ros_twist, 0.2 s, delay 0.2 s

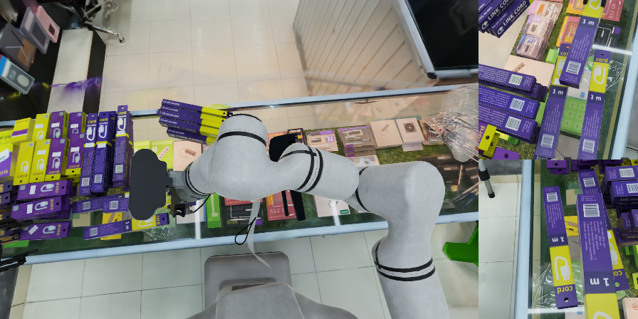R 291 172 128, 1 47 -88, 100 -1 1, 25. L 230 437 191, 25 -36 -90, -95 -29 -14, 50. Camera 195 27 660, 32 -3 -95, -9 -100 0

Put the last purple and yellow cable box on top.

right_twist: {linear: {x: -0.043, y: 0.116, z: -0.021}, angular: {x: 0.01, y: 0.00, z: 0.12}}
right_gripper: {position: 0.012}
left_twist: {linear: {x: 0.000, y: 0.000, z: 0.000}, angular: {x: 0.00, y: 0.00, z: 0.00}}
left_gripper: {position: 0.050}
